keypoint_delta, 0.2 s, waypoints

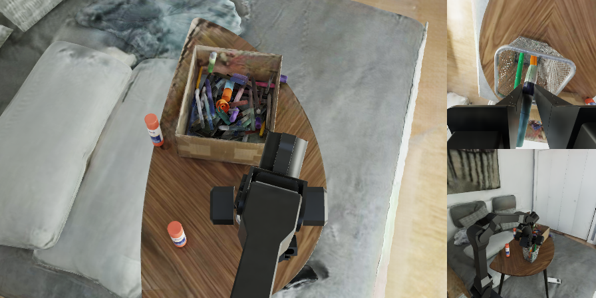R 82 683 216, 10 94 32, -100 9 4, 14. Camera 811, 0 90 43, 100 0 0

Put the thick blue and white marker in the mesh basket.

R502532502492502494505502491
